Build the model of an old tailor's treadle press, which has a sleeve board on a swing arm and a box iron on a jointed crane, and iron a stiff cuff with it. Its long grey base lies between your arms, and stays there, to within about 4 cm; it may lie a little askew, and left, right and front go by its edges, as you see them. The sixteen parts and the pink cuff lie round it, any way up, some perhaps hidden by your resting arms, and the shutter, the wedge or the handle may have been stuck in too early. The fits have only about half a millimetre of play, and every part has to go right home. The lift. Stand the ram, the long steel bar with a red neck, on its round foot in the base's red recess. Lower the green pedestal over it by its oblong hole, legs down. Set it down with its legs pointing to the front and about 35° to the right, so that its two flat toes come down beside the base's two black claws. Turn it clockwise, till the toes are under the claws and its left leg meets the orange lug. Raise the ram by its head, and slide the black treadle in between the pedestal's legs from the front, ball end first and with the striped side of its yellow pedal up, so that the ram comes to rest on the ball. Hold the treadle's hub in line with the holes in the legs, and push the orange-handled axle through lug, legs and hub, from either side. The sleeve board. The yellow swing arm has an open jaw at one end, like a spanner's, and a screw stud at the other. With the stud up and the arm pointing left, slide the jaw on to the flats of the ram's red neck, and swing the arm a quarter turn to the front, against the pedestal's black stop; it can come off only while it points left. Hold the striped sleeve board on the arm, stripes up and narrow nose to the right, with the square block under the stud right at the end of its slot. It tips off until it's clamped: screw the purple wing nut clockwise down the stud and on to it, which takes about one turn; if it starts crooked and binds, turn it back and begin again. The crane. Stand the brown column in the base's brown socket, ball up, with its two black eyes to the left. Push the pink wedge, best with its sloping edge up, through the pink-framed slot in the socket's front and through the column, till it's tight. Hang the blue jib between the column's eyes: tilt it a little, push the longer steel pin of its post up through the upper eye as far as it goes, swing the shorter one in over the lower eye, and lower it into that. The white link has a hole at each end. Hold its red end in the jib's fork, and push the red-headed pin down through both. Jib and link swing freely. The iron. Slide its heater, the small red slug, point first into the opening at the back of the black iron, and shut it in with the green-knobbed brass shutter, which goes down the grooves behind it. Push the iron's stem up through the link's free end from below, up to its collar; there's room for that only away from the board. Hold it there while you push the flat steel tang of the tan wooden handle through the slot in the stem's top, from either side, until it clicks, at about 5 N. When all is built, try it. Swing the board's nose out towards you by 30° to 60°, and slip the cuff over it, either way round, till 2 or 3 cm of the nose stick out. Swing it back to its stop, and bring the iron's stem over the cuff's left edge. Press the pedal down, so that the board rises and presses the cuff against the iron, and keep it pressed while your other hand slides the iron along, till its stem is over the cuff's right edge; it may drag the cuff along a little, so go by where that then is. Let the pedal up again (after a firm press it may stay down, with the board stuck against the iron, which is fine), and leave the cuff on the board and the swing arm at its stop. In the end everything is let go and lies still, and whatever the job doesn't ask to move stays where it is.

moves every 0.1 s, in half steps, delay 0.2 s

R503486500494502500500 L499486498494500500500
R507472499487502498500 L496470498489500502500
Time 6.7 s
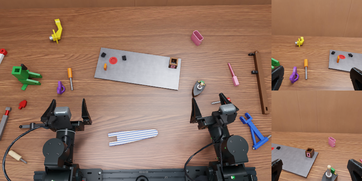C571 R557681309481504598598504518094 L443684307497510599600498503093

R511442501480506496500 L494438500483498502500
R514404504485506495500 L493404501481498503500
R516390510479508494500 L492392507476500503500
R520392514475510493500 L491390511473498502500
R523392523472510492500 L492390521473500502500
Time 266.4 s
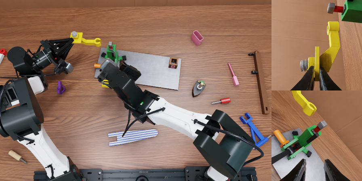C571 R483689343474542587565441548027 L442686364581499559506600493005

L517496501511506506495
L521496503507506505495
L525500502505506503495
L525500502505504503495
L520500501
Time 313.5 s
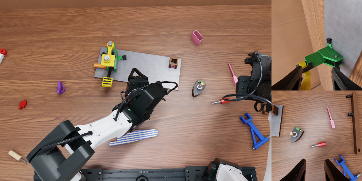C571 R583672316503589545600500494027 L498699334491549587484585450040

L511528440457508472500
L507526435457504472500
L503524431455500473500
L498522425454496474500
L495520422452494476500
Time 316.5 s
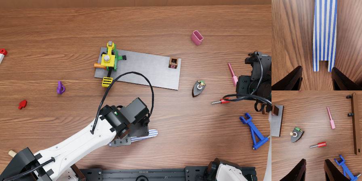C571 R583671316503589546600500494027 L486711284500600506513506401040

L487506479492498499500
L487508479490498501500
L487508479490498501500
L487508479490498501500
L487508479492498499500
L489508481492498499500
L488508484493498501500
L487508485493498501500
L487508485493496501500
L487508485493498501500
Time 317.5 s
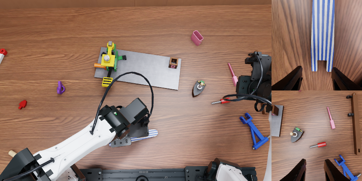C571 R583671316503589546600500494027 L486711283500600505513504401040

L488508486494498502500
L488508486494498502500
L488508486494498502500
L488508486494498502500
L488508486494498502500
L487508488494498502500
L487508488494498502500
L488508486494498502500
L488508486496498501500
L487508488496498501500
L488516489494498502529
L489524491494498502529
L487538488494498502514
L484550485494498502500
L481556482491498505500
L481552485491498505500
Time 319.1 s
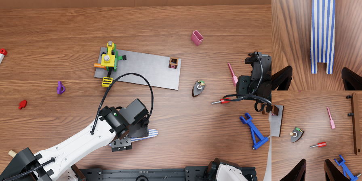C571 R583671316503589546600500494027 L486714283501600505513505401069

L485544486493498504500
L485538486493498504500
L485534486493498504500
L485534486493498504500
L485528486493498504500
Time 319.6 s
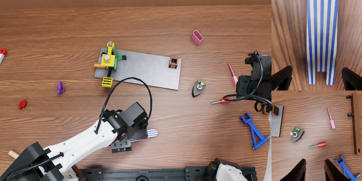C571 R583671316503589546600500494027 L486720282501600505513505401069

L485528486493498504500
L487530488493498504500
L485528486493498504500
L484524485493498504500
L485518486493498504500
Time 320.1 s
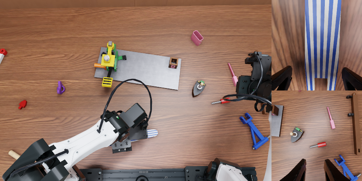C571 R583671316503589546600500494027 L486723282501600505513504401069

L487516488494498502500
L487516488494498502500
L487514488494498502500
L487514488493498504500
L487514488493498504500
